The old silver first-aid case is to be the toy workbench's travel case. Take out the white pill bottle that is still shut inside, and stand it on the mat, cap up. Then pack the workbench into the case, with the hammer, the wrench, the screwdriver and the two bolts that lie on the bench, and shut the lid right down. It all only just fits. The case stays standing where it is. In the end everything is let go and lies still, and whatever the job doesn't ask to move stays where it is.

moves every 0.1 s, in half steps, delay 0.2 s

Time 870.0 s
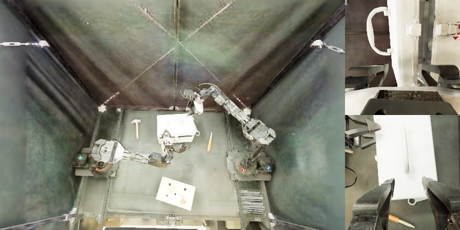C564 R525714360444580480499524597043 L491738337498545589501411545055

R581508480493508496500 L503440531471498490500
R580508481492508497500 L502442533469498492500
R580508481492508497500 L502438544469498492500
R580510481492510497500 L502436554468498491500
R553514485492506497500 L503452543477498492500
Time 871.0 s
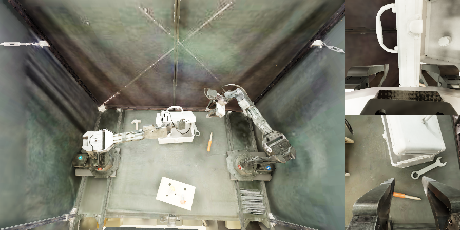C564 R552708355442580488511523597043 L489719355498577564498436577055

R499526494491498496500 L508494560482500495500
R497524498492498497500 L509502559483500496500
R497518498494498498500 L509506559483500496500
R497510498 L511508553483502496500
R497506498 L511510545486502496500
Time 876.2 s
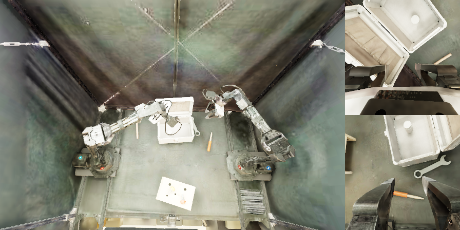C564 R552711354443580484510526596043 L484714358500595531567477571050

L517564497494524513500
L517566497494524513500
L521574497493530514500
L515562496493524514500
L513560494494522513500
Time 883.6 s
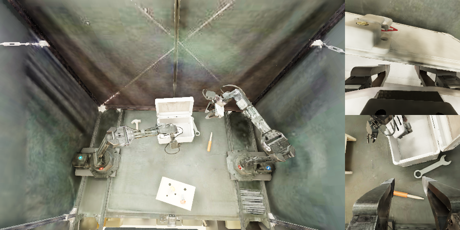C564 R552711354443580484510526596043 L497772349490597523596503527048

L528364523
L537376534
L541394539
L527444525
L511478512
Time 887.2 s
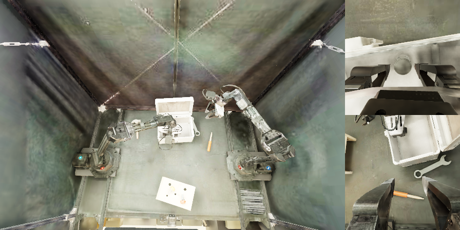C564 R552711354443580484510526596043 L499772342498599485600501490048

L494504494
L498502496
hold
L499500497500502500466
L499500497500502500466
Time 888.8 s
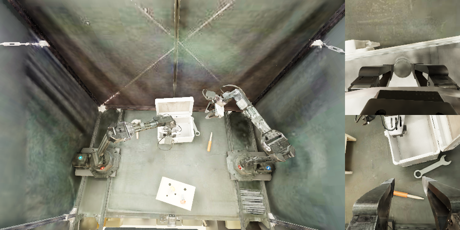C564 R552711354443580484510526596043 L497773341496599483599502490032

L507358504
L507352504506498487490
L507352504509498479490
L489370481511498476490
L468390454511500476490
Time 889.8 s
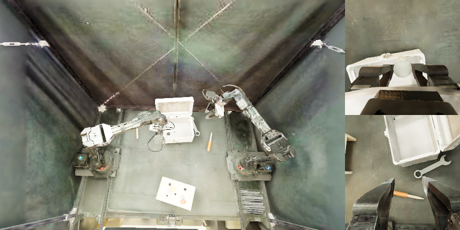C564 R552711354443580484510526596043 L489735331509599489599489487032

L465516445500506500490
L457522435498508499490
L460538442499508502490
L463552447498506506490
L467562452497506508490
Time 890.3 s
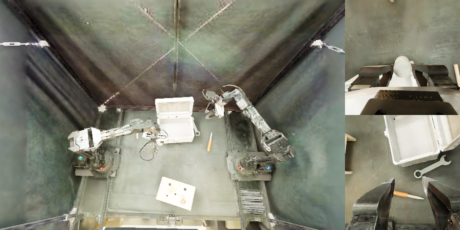C564 R552711354443580484510527596043 L480738319510599488598488481032

L478542468498502506490
L483546474497502508490
L482558476496502509490
L479576469497502512490
L485558476498502511490
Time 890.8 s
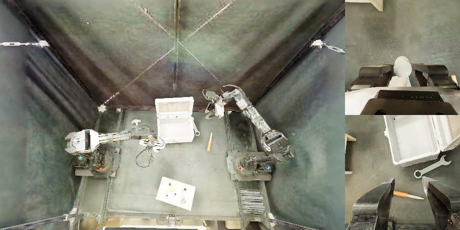C564 R552711354443580484510526596043 L475747312505599486597492478032

L487562479498502511490
L488566482497500512490
L488570482498500513490
L488556485498500511490
L491548489498500506490
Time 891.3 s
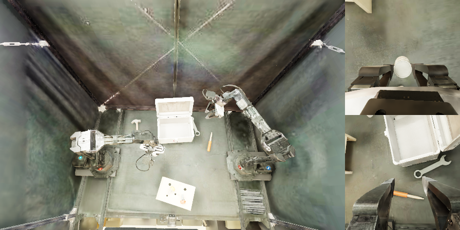C564 R552711354443580484510527596043 L472761307498599485597498476032

L494542494
L496538495
L496532495
L496530495
L496528495
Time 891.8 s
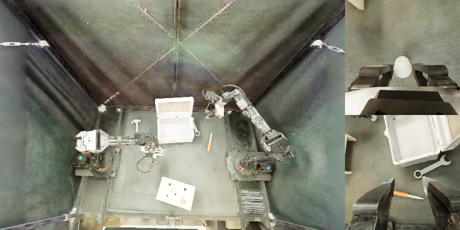C564 R552711354443580484510527596043 L471769306496599484597500477032

L496526495
L496526495
L496520495
L494514494
L493510496
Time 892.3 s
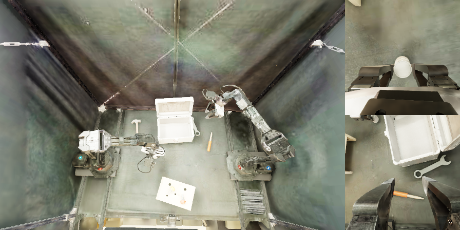C564 R552711354443580484510527596043 L471773306496599484597500477032

L493510496
L496510495
L496508495
L498506496
L497504498
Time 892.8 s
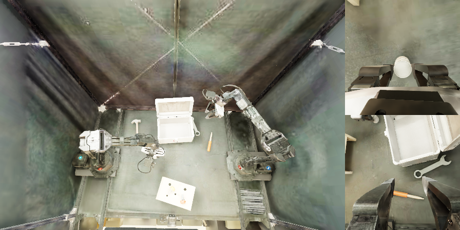C564 R552711354443580484510527596043 L471774306495599484597501477032

L498504499
hold
hold
hold
hold
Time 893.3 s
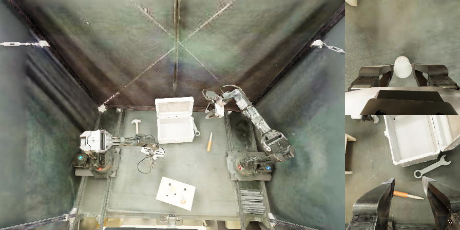C564 R552711354443580484510527596043 L471775306495598484597502477032

R499526516503498499488 L502498501500500500518
R498550532508494498488 L502498501500500500518
R500558536507496497493 L504496501500500500514
R502562537507496497483 L504474501
R502570540508496498484 L504452501
R502578544509496497491 L506432502
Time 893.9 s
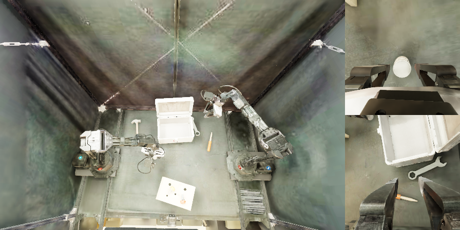C564 R551718358444581485506523597028 L470775305494598483597502477049

R505554532507498497500 L508444503
R504556527507498497483 L494440501
R502566523508496498483 L480428501
R501580524508496498495 L473414501
R501558517 L479436503
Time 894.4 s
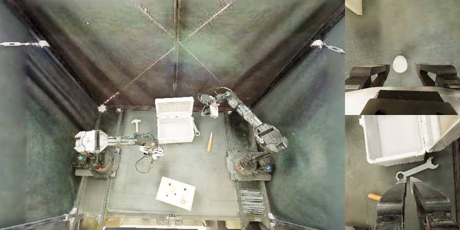C564 R550731365445583487502516599003 L469765305493598483597503475049

R497558505506498499500 L470442502
R493568496507496497500 L460438502501494498500
R488578489508494498500 L448432502501494498500
R491558489506496499500 L459450504
R492558480506496499500 L463456504
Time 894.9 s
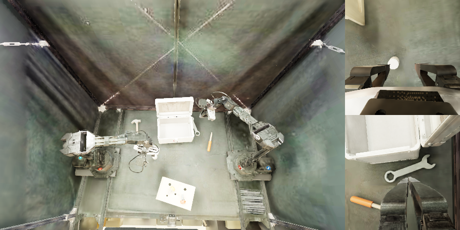C564 R549746367446584490498511599000 L462751304494598484597502475049

R490562472507494497500 L465458506
R487564465507494497500 L465458506
R488554471507496497500 L471466504
R492544476506496499500 L482480505
R496538481 L489490505
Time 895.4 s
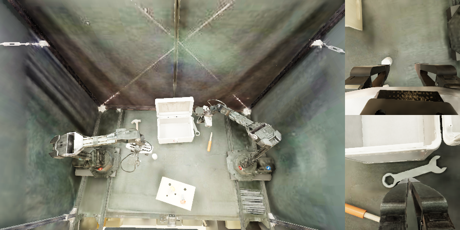C564 R546758362448585492494505600000 L455741304495599484597501475049

R497532483503498499500 L496498507
R498528484 L498498506
R497522486 L498498506
R499520487501498498500 L498498506
R499520487 L499498504
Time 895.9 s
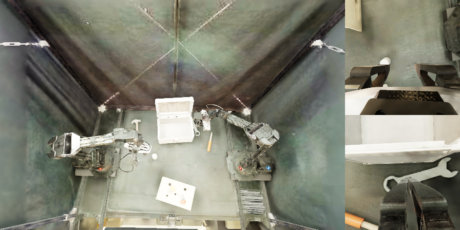C564 R545765358448585494492502600000 L453740304495599484597501476049

R499518487
R501518488501498498500
R501514491
R502510494
R503504495
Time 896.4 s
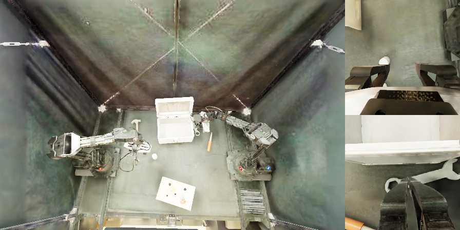C564 R544768356448585494491501600000 L453740304495599484597502477049

R503504495
R503504495
R502504497
R502504497
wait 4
R496518499
R488530499
R484536499
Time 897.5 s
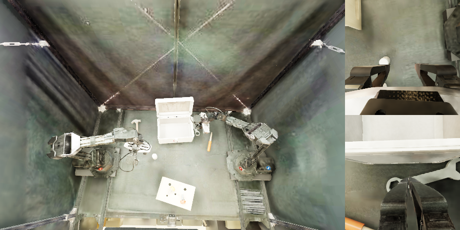C564 R544770356449586494491501600000 L453740304495599484597502477049

R486530500
R488524499
R492518502
R492514502
R493514500
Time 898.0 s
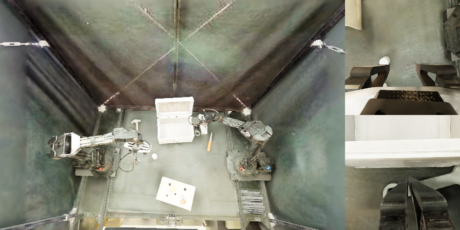C564 R542776355449586494490501600000 L453739304495599484597502477049

R490514501
R490514501
R493508500
R496500502
R496498502
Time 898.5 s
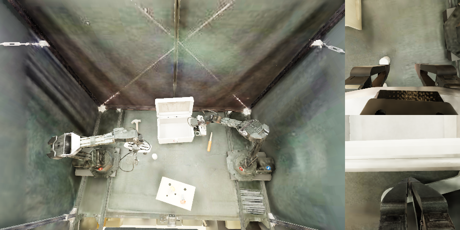C564 R541780355449586494491501600000 L453739304495599484597502477049

R495496504
R496496502
R498496503
R496496502
R496496502
R498496503
R498496503
R498498503
R498498503
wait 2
R509498504
R521498504
R533498508
R545500508
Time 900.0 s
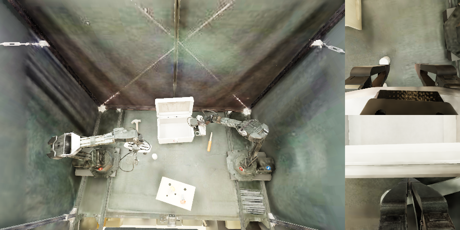C564 R540780355449586494490501600000 L453739304495599484597502477049

R548500508
R546500507
R538500504
R531498501
R527500499
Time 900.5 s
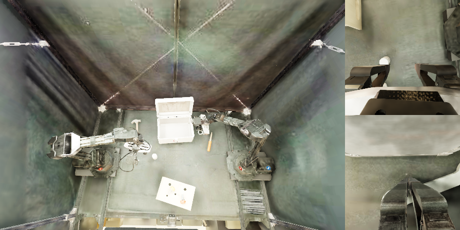C564 R546780357448585494490501599000 L453739304495599484597502477049

R527500499
R529500500
R532500499
R527500499
R522502500
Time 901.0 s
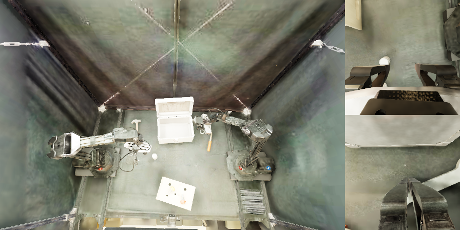C564 R550780358448585494490501599000 L453739304495599484597502477049

R517502497
R513502494
R513502494
R513502494
R510500499
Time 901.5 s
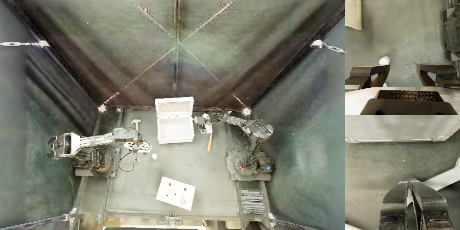C564 R552780358448585494490501599000 L453739304495599484597502477049

R506500499
hold
hold
hold
hold
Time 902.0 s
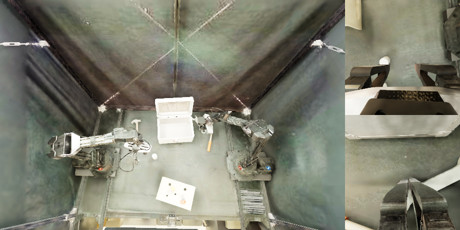C564 R553780358449586494491501600000 L453739304495599484597502477049

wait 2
R496486499
R489472498
R488462499501504498514
R490460501501508498507
R489468502499520497511
R492478502497532493507
R495486504498538492517
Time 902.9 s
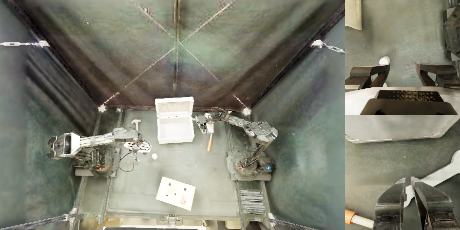C564 R554775358450586496497502600008 L453739304495599484597502477049

R497490501498538492512
R499494502498538492517
R501494503498538492512
R501496503497538491516
R499494504499538490511
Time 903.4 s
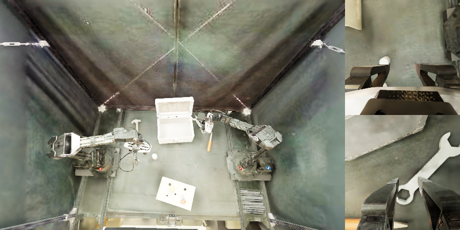C564 R555772360457590509529505596032 L453739304495599484597502477049

R499494504499538490506
R499494504499536490500
R501494506499536490500
R500492507501536491500
R497490508501536491500
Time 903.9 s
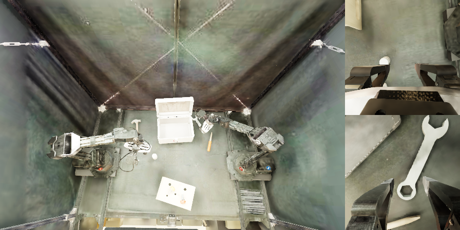C564 R557772361469593518560505579045 L453739304495599484597502477049

R495488511501536491500
R494486513501536491500
R494484513501536491500
R491488511502520494500
R487494508504504498500
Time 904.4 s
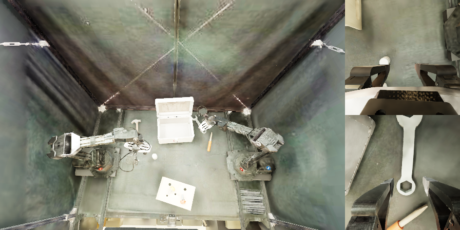C564 R560771362483596523584501554045 L453739304495599484597502477049

R484498506
R485498504
R483498503
R483498503
R486500503
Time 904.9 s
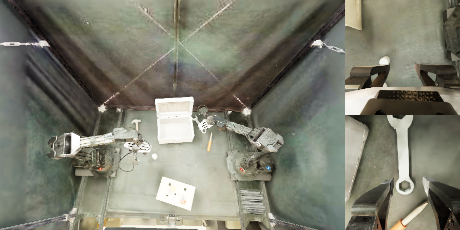C564 R560770363487596525587499549045 L453739304495599484597502477049

R492502502
R496500502
hold
hold
hold
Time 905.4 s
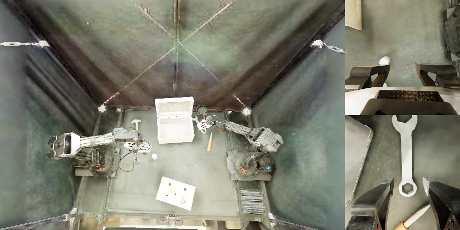C564 R558770363486596526587499550045 L453739304495599484597502477049

hold
R502518501
R503534499
R504540498498498499500
R509538494
R512532493
R512530493
R512526493
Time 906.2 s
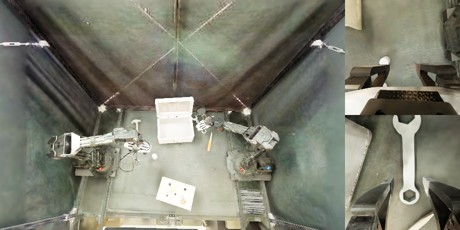C564 R557775364485595526586500550045 L453739304495599484597502477049

R513526494
R513524494
R513524494
R514518493
R514512493
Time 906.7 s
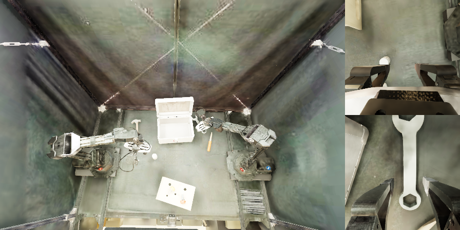C564 R557778364485595526586499551045 L453739304495599484597502477049

R514508493
R513508494
R513508494
R513508494
R511506495
R507502500
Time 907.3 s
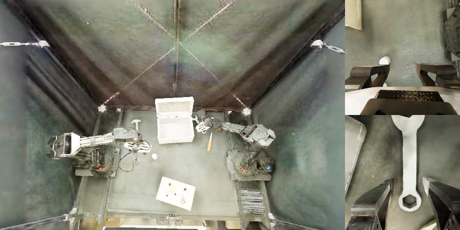C564 R557780363485596526586499551045 L453739304495599484597502477049

R504502501
hold
R501500498500498500460
R501500498500498500460
R499498502500500500469
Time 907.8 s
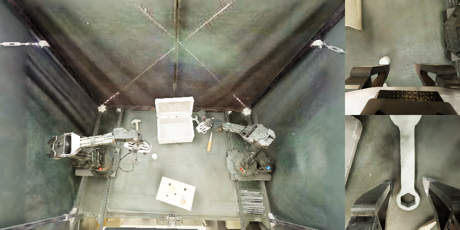C564 R558781363486596525586499551045 L453739304495599484597502477049

R499498502500500500478
R499498502500500500478
R499498502500500500478
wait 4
R504466501
R510434499
R513400484
R513382470
